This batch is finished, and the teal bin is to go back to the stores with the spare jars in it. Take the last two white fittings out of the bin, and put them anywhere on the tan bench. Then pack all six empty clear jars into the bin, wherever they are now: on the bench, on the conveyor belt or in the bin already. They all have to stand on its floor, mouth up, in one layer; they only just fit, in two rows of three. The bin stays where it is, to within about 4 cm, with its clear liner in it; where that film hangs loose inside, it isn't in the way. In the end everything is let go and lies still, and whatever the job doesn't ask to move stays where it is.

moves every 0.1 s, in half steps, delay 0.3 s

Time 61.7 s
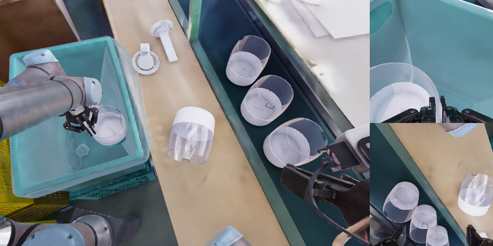C566 R556581265512588546402502520088 L415687317523589460426489434009

L517632414490500488491
L514602425493500492491
L510568447494500493491
L504538465
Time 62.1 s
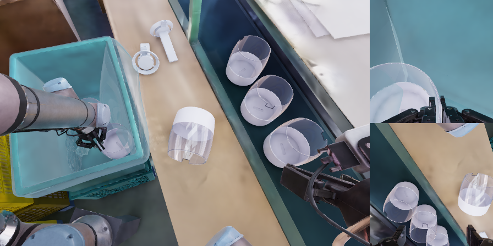C566 R556581265512588546402502520088 L418709308527586456425490434009

L503520480
L501510489
L500504494
L501502496
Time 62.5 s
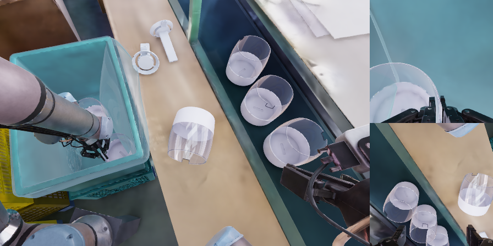C566 R556581265512588546402502520088 L419719301529584454425490435009

L501500496
hold
L499502498
L500504500
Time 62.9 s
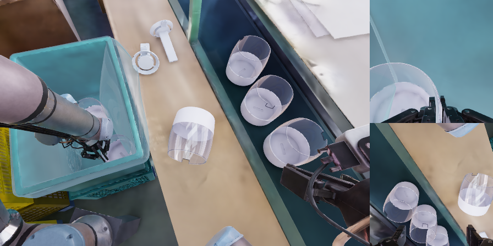C566 R556581265512588546402502520088 L419720300530583453425490435009

L500506500
L501506502
L501506502
L501506502
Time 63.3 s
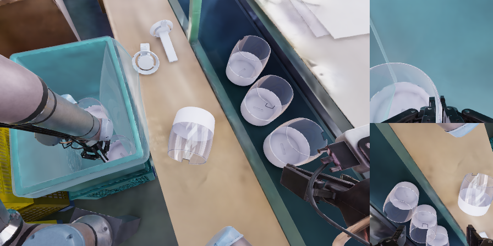C566 R556581265512588546402502520088 L419720300530583453425490435009

L501506502
L501506502
L501506502
L499504502
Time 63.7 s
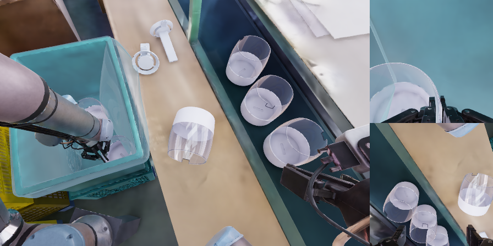C566 R556581265512588546402502520088 L419721300530583453425490435009

L499504502
L499502504
hold
L500500500
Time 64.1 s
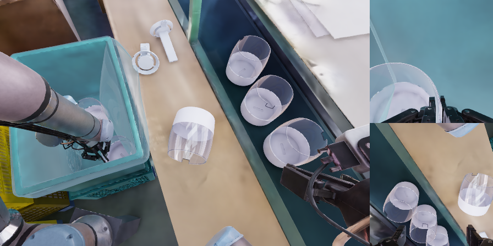C566 R556581265512588546402502520088 L419721299530583453425490435009

hold
L500498500
L499496498
L499494498
L499492498
L499492498
L500494500
L498496501
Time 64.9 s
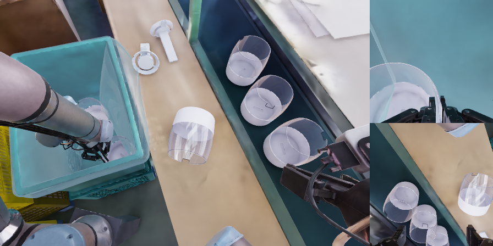C566 R556581265512588546402502520088 L419721299530583453425490435009

hold
hold
L499498502500500500523
L501498502500500500523
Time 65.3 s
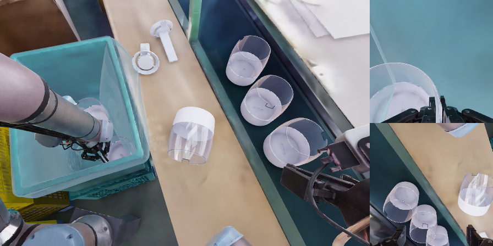C566 R556581265512588546402502520088 L419721299530583453425490435009

L501498502500500500523
L501498502500500500523
L495480512500500500513
L488462522
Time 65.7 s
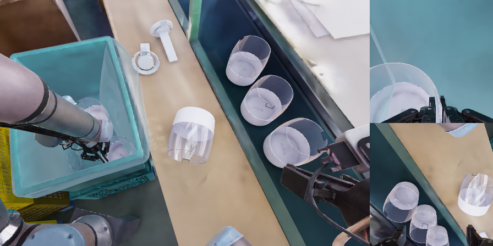C566 R556581265512588546402502520088 L419721299530583453425490435014

L494426531508498506500
L504396534514498513500
L525370528525496520500
L547354518531496526500
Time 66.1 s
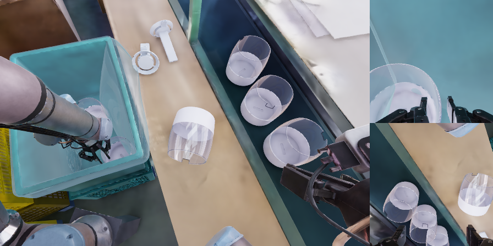C566 R556581265512588546402502520088 L419718300530583453425490435032

L562346507536496531500
L573344500539496534500
L580344495542496538500
L583344492544494537500
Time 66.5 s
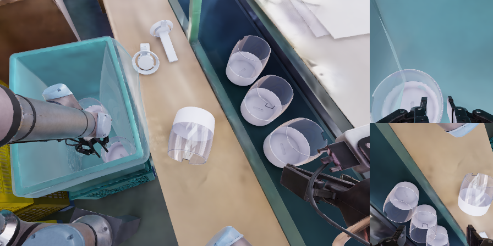C566 R556581265512588546402502520088 L421704304524589461426491433032

L583344492545494539500
L585344492545494539500
L583344492543494540500
L583342492543494540500
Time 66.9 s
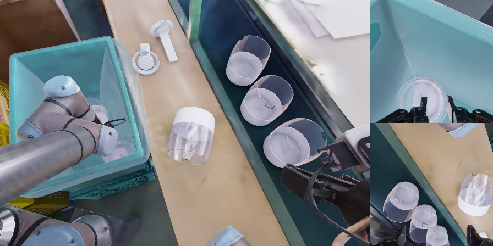C566 R556581265512588546402502520088 L430684305510597477429491430032

L562380492533496528500
L544416495524498518500
L524454497514498511500
L512478499507500504500
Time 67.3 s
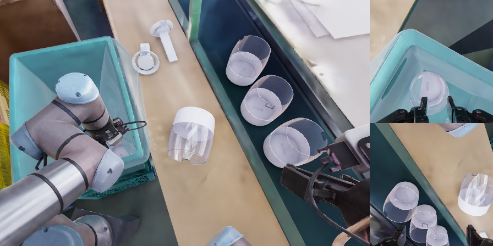C566 R556581265512588546402502520088 L440666304494600495432492427032

L506490500
L504496499
hold
hold
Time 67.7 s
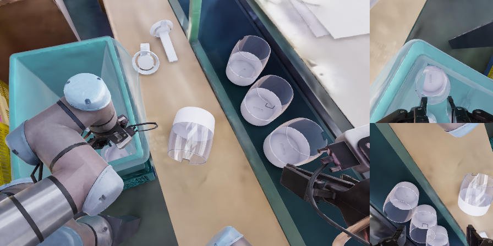C566 R556581265512588546402502520088 L444658303488599502433494426032

hold
hold
hold
hold
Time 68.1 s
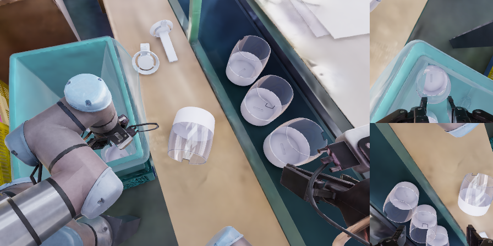C566 R556581265512588546402502520088 L444657303488599503433494426032

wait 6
L504498501501502502500
L518494499503510503500
L541488496508520506500
L569480492513534509500
L596472487520548511500
L620464477524560512500
L640458465529570512500
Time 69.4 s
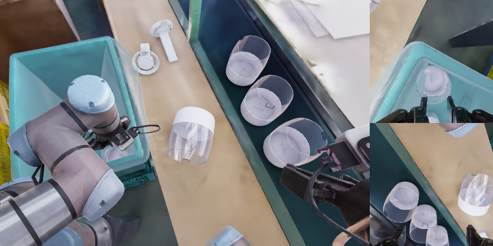C566 R556581265512588546402502520088 L446657303487599505430494429032

L654454455532576511500
L662450442535580506500
L664446433537582504500
L659446424535580500500
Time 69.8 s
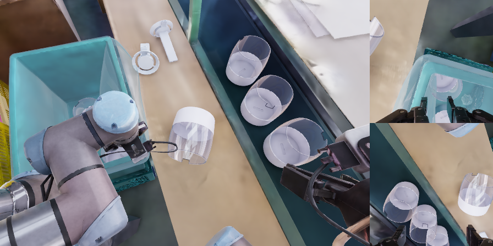C566 R556581265512588546402502520088 L459653301484597517416496446032

L647448419534574496500
L629452421529566494500
L606460427525554493500
L579470443517540495500
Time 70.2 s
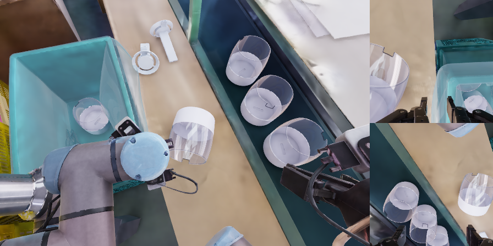C566 R556581265512588546402502520088 L479647294491593535403499477032

L551480462512526497500
L529488477506516498500
L515492487504508499500
L508496493
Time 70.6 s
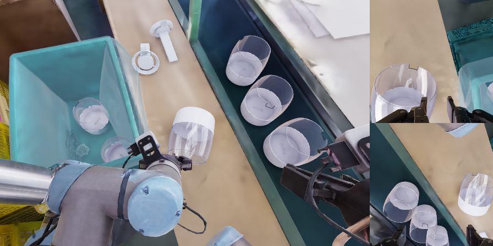C566 R556581265512588546402502520088 L492642285503589546400503500032

L503496497
hold
hold
hold
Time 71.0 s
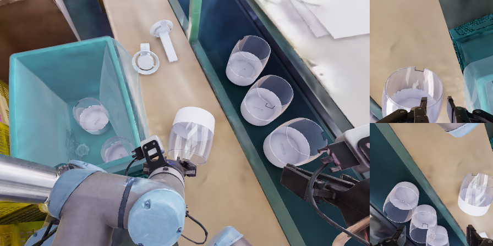C566 R556581265512588546402502520088 L495641283505588548400503505032

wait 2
L508504500502502499500
L524512503505504496500
L549526504513508494500
L573542506522512491500
L593554506530516487500
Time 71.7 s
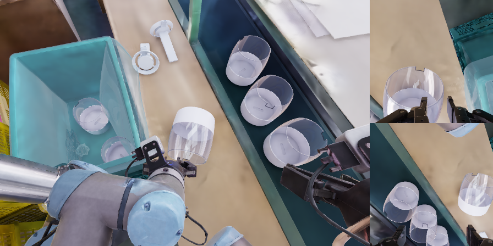C566 R556581265512588546402502520088 L495641283506587548400504506032

L607560502537518483500
L610562499540520480500
L605558494541522478500
L593552491541522476500
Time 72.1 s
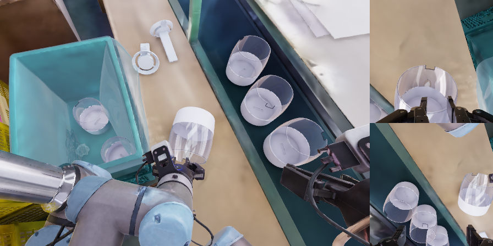C566 R556581265512588546402502520088 L503645284511583554401507511032

L578542490537520477500
L559530489532516480500
L541520490523512485500
L525512493516508489500
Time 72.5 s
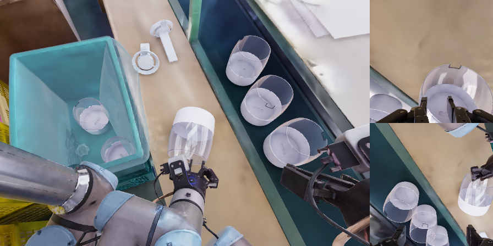C566 R556581265512588546402502520088 L516652283524571566403513521032

L513508496508506493500
L506506498
L502504499
hold
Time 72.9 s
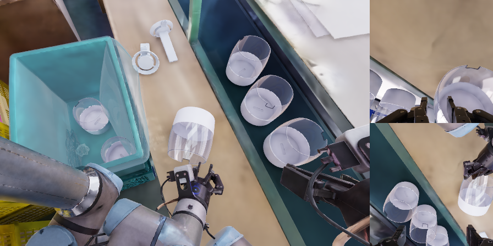C566 R556581265512588546402502520088 L522654282532562572406517528032

hold
hold
hold
hold
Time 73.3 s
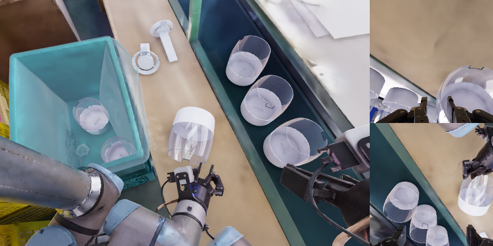C566 R556581265512588546402502520088 L523655282534560572406518529032

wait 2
L501502504
L506510513
L512520528
L516530541
L517538551
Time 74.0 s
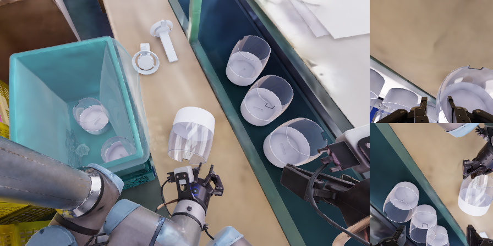C566 R556581265512588546402502520088 L523655282534560572406518530032

L514538556
L510532549
L506522536
L502514522
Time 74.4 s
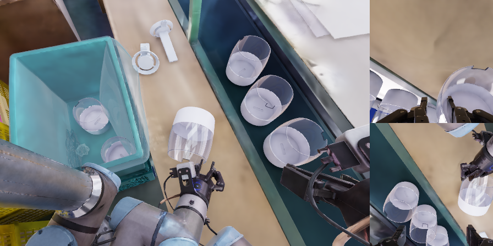C566 R556581265512588546402502520088 L525658286534560572406518530032

L501506512
L500502506
hold
hold
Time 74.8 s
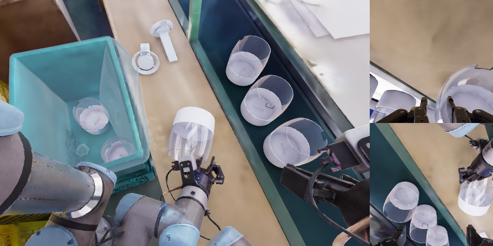C566 R556581265512588546402502520088 L526661290534560572406518530032

hold
hold
hold
L500500500502500499468
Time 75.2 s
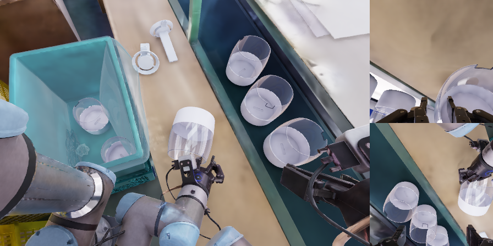C566 R556581265512588546402502520088 L526661291534560572406518530032

L502500499502500499468
L502500499502500499468
hold
L499500498500500500482
L499498498500500500493
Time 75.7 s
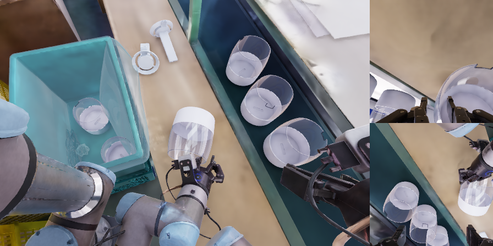C566 R556581265512588546402502520088 L526661291534560572406518529025

L496476501498500501493
L493454506498500501493
L478420511487502506493
L465392514479502508493
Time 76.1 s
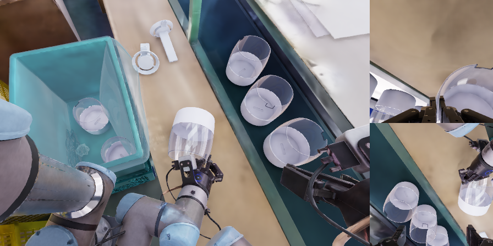C566 R556581265512588546402502520088 L526661291534560572406518529007

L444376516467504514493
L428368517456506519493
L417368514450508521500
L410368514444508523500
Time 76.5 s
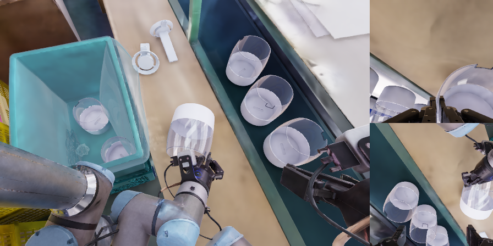C566 R556581265512588546402502520088 L524654292533563570406517529006

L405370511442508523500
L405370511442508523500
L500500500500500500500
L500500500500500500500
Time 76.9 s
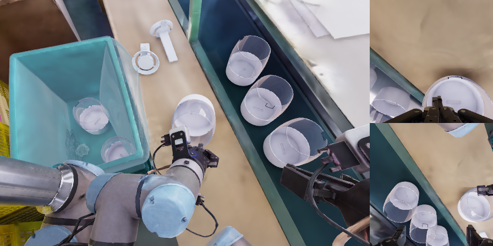C566 R556581265512588546402502520088 L515639294528579555405514528000

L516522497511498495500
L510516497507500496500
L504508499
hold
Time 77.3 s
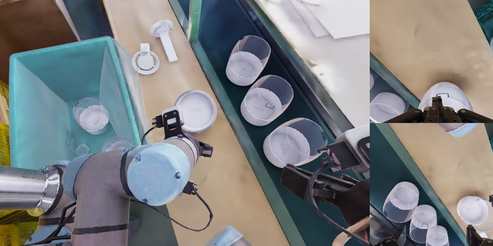C566 R556581265512588546402502520088 L510632295525586545405513528000

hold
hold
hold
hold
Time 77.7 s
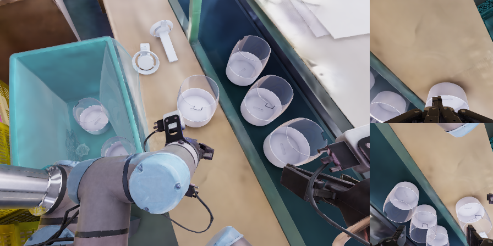C566 R556581265512588546402502520088 L511633295526584547405513528000

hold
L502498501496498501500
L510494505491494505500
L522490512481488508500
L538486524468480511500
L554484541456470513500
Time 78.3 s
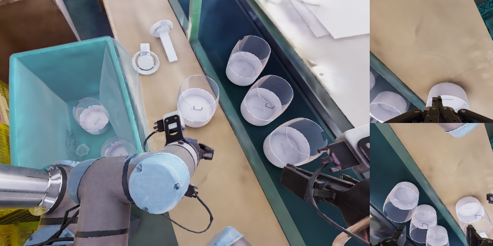C566 R556581265512588546402502520088 L511633295526584547405513528000

L570484561443462512500
L582486587432454509500
L590492615423448506500
L591498646417442501500
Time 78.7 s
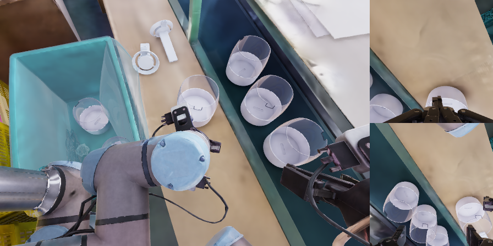C566 R556581265512588546402502520088 L515632297519590539403512520000

L585506677415438496500
L571514700416436489500
L553520716420436484500
L533526720427440480500
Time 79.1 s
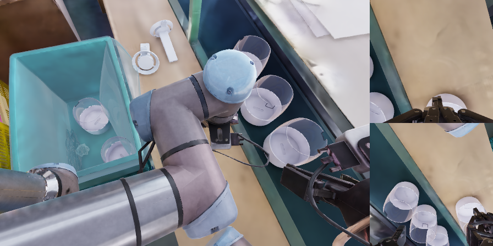C566 R556581265512588546402502520088 L525631309510599512401511496000

L513526709438444479500
L501526681448454480500
L493520640462464484500
L491514592476478490500
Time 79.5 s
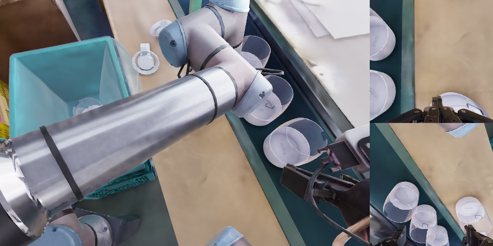C566 R556581265512588546402502520088 L533633333517597482406510467000

L493508554486486494500
L496504528493494498500
L498502513
L500502506
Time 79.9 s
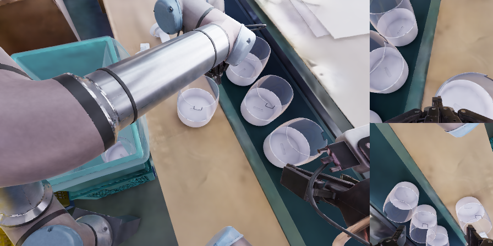C566 R556581265512588546402502520088 L533635351527591469413509451000

hold
hold
hold
hold
